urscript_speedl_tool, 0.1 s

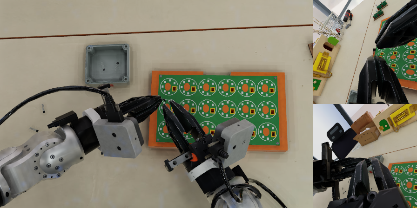R -26 570 146, -52 -1 86, 81 32 50, 9. L -52 580 162, 81 32 49, 21 62 -76, 2. Camera 690, -8 96 26, 100 8 0

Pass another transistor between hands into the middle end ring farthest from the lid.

speedl(in_tool([0.005, -0.003, 0.016, 0.02, 0.00, 0.05]), a=5) # right
rq_move(224) # right
speedl(in_tool([0.000, 0.000, 0.000, 0.00, 0.00, 0.00]), a=5) # left
rq_move(255) # left
